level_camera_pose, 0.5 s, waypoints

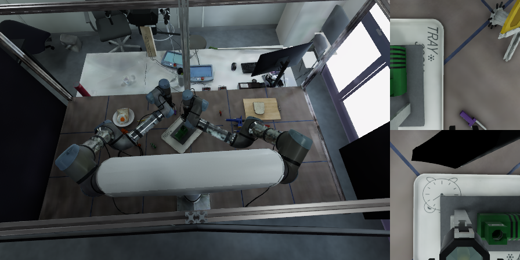R -58 1433 794, -2 100 1, -62 0 -78, 72. L -220 1416 873, -1 100 0, -78 0 62, 21. Camera 1651, 0 91 42, 100 0 0
R485858448498600501438500422072 L445854468499600500422500562021

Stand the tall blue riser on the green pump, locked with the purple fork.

R485854449498600501438500422072 L445854468499600500422500562020
